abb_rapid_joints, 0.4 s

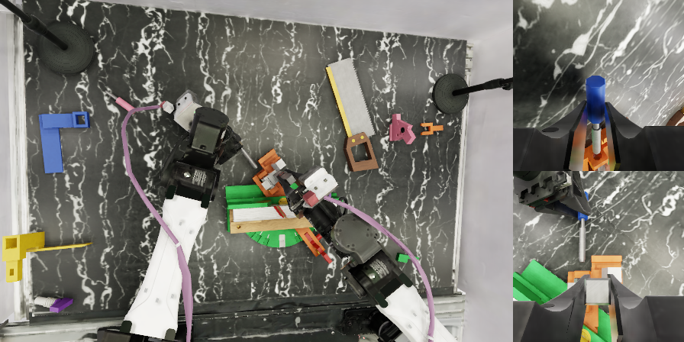R joints 37 104 69 6 -1 -1, 410 10 129, 68 54 -49, 62 -78 0, 18. L joints -15 127 95 -28 9 -58, 490 114 34, 44 -29 -85, 54 -67 51, 16. Camera 458 179 723, -6 -18 -98, 2 -98 18
T_ROB_R: MoveAbsJ [36.7,104.1,68.9,6.2,-1.1,-0.5], vmax, fine, tool0;
T_ROB_R: g_MoveTo 18.0;
T_ROB_L: MoveAbsJ [-14.9,126.9,95.4,-28.0,9.0,-58.4], vmax, fine, tool0;
T_ROB_L: g_MoveTo 15.7;

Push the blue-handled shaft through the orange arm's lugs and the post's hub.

T_ROB_R: MoveAbsJ [37.0,103.9,68.1,7.4,-0.5,-0.3], vmax, fine, tool0;
T_ROB_R: g_MoveTo 0.0;
T_ROB_L: g_MoveTo 0.0;
